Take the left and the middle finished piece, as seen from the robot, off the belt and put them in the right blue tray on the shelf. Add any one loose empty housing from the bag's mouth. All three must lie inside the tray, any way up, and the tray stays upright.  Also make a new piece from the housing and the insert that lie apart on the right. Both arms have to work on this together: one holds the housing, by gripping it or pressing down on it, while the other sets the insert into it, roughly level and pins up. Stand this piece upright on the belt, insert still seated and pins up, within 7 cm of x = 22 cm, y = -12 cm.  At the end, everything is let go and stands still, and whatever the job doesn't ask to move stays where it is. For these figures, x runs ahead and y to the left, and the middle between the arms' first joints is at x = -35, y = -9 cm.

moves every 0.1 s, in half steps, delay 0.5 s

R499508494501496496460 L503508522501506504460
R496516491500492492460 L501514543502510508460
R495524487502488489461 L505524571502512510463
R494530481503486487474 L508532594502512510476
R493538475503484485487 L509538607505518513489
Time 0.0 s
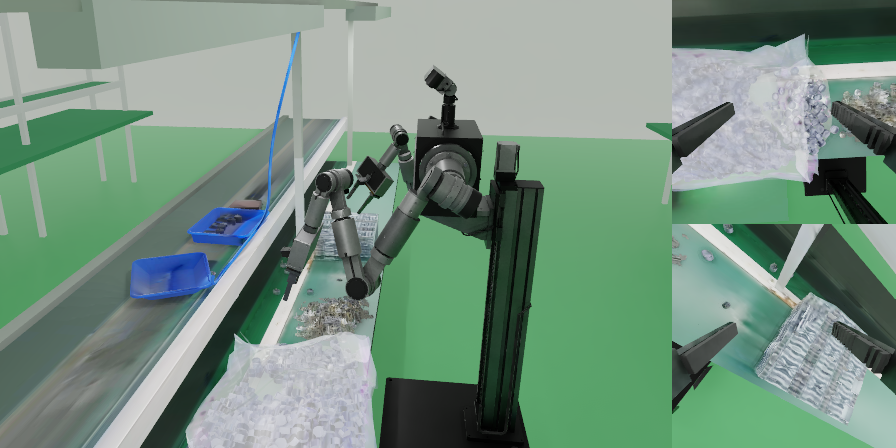C520 R513683793445583505460468586092e578678814 L466679602470595506518499598093e513669589

R492544471502480483495 L510538610507522515495
R491550469504480483500 L510540610505522515500
R491552467504480483500 L510540612508522517500
R490554465504480483500 L510540612507522515500
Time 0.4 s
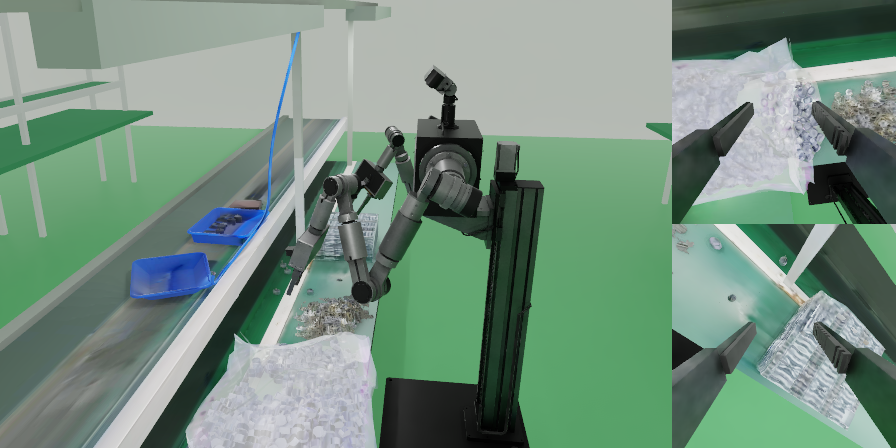C520 R513688790452588502450470581047e577678813 L468684617464593510528500596049e519674592

R488554466504480483500 L510540610507524515500
R488554466504478483500 L510540610510524516500
R488554466504478483500 L510540610509522514500
R489554468504480483500 L510540610509522514500
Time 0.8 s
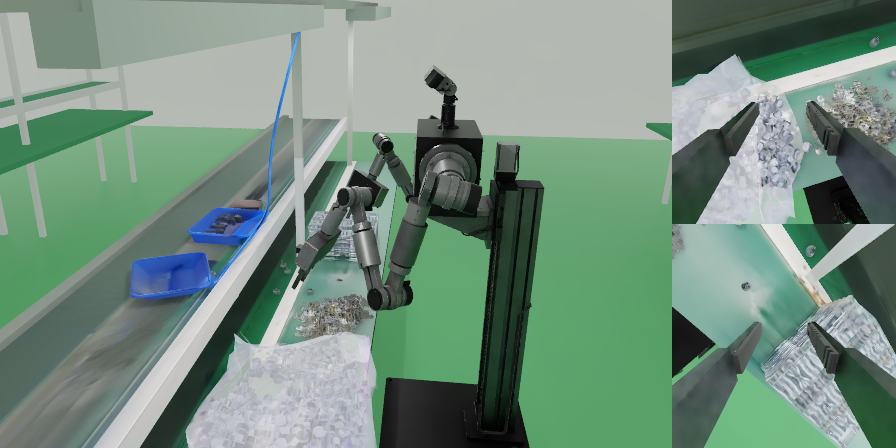C520 R512699783464593498434476571044e574679811 L470692642455587523544499590045e529681594

R487554468504480483500 L508540611511522514500e544514521
R485552470504478483500 L510540610511522512500e545512529
R485552470505478485500 L512540612513522512500
R486546474503482487500 L510538610513522512500
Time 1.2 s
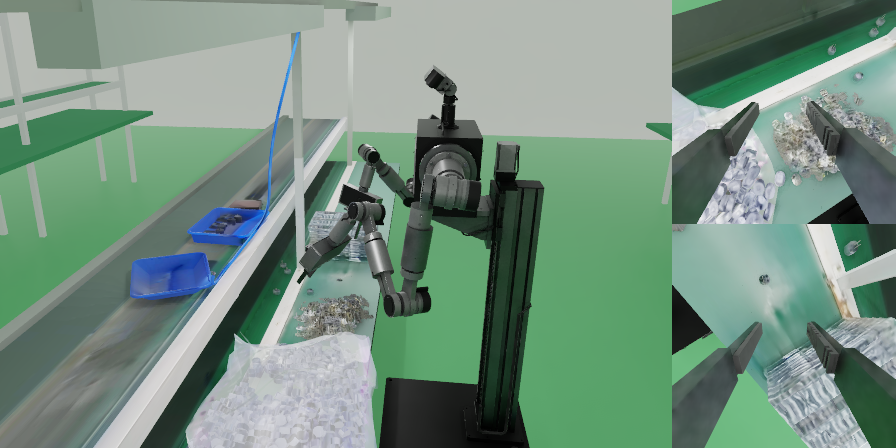C520 R510711776478597497420484558044e570680808 L473701668452579537560499580045e539685596

R487540478503484487500 L508540611513524512500
R488532484504488489500 L505544609513522512500e520500543
R491526488502490491500 L503548606512518510500e524498556
R491526488501494496500 L498560595511514506500
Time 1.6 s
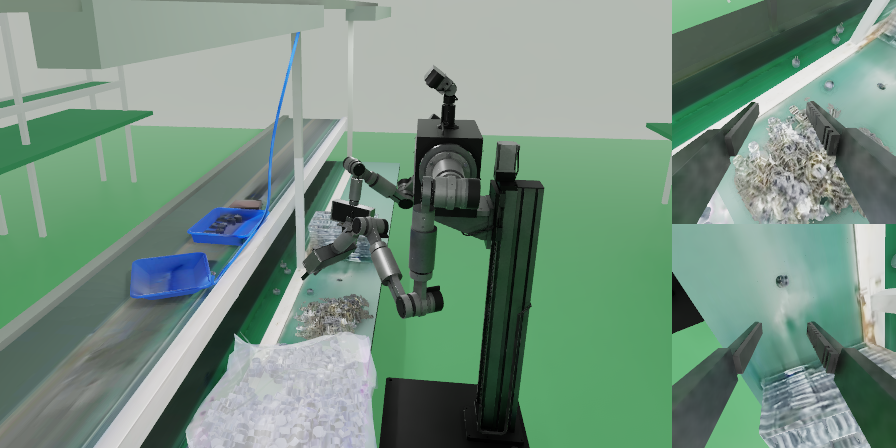C520 R508723769492600498410493543044e564680804 L475709693452570553573499568045e546687600

R489526486 L489570582507512505500
R492522490 L485562554505508503500
R494516491 L482548531504504501500e494490530
R495508495 L485534514e501494522
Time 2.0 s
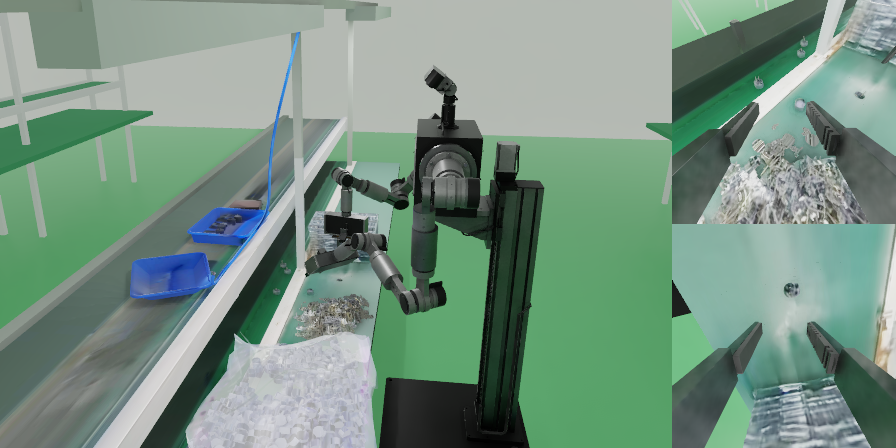C520 R506731766501600500406501533044e560679800 L478719717456560567584501554045e548687606

R498502498 L493516506
L494508499
L493504497
L495502497
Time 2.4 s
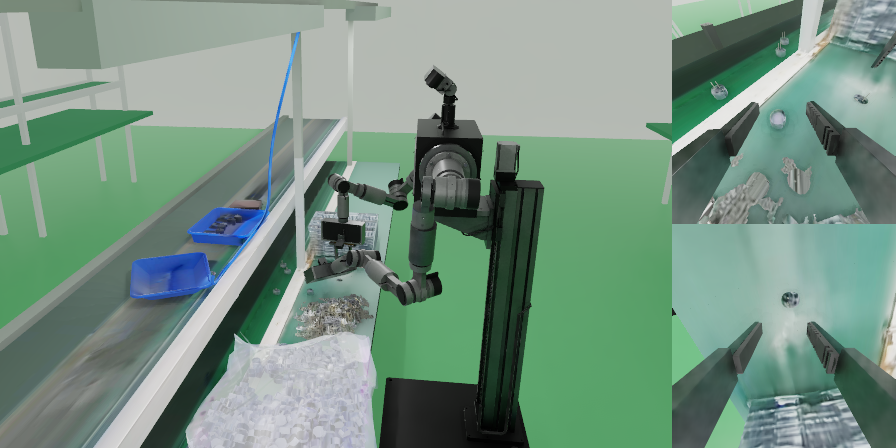C520 R504735764500600500405500533044e559679798 L476733730460556572588501548045e547685614

L495500497
L495500497
L495502497
hold
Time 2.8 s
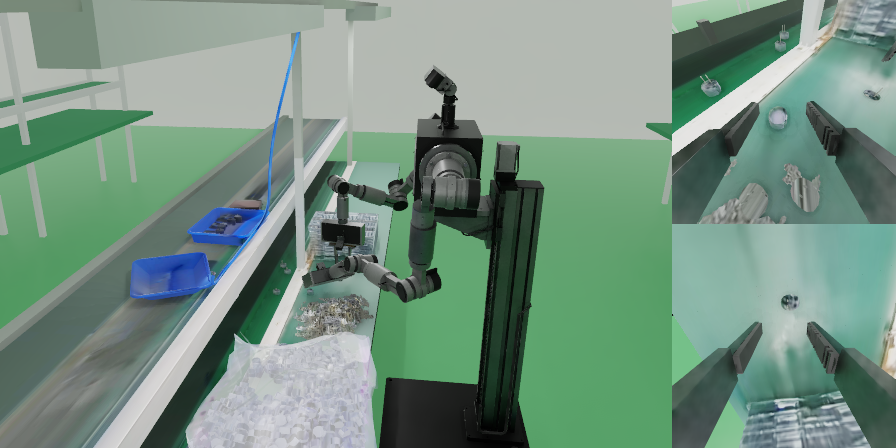C520 R504735763501600500405501533044e558679798 L476735731460556573588500548045e547684616

hold
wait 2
R497512495500500500473 L496510501500500502494
R495524489500500500473 L492522502500500500494
R493530485500502500483 L493528506
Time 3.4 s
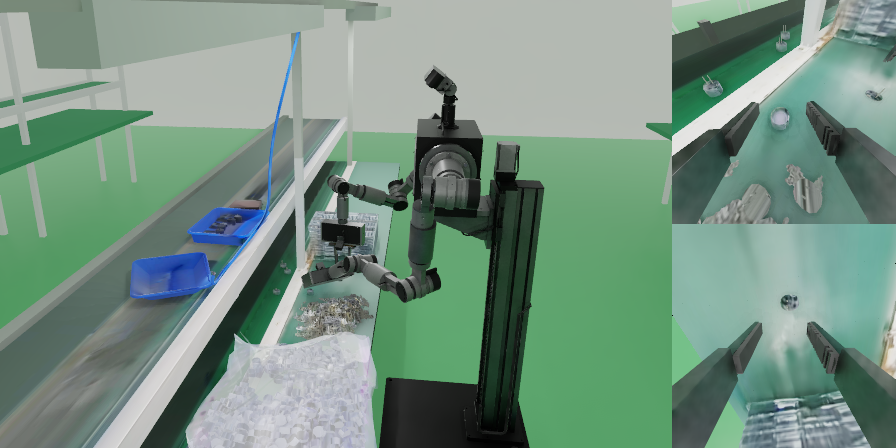C520 R503735763500600500406500533044e559679798 L475735731460556573588500548045e547684617

R493532485500502500495 L492528508
R495524489 L495522507
R496516491 L497514505
R497508495500500500482 L498508502500500502474
R500502500500500500482 L498502502500500502474
